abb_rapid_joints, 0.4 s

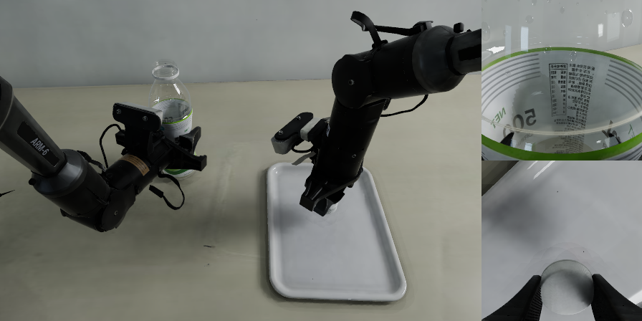R joints 26 112 -67 2 51 -23, 313 -149 51, 0 3 -100, 74 -67 -2, 38. L joints -24 129 -47 -1 -66 -1, 456 92 83, 90 -41 -17, -42 -91 -2, 55. Camera -13 0 470, 71 -2 -71, -4 -100 0
T_ROB_R: MoveAbsJ [26.3,111.5,-66.9,1.7,51.3,-23.5], vmax, fine, tool0;
T_ROB_R: g_MoveTo 38.3;
T_ROB_L: MoveAbsJ [-23.9,128.7,-46.8,-0.8,-65.6,-0.5], vmax, fine, tool0;
T_ROB_L: g_MoveTo 55.4;

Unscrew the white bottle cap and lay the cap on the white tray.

T_ROB_R: MoveAbsJ [27.2,114.4,-65.8,0.7,49.1,-22.2], vmax, fine, tool0;
T_ROB_R: g_MoveTo 0.0;
T_ROB_L: MoveAbsJ [-23.7,129.7,-47.1,-1.4,-66.0,-0.9], vmax, fine, tool0;
T_ROB_L: g_MoveTo 16.3;
